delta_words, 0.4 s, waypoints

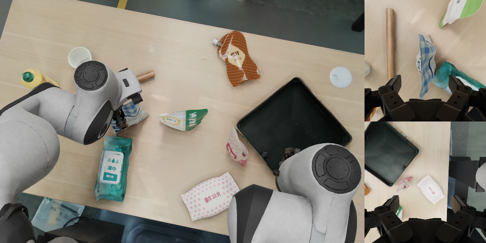R 218 872 21, 1 100 -4, -21 -4 -98, 85. L -190 1104 244, 0 100 0, 44 0 -90, 78. Camera 1300, 0 98 19, 100 0 0

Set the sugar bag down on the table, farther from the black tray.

L right 8 down 41 away 5 tipaway 0 open 1
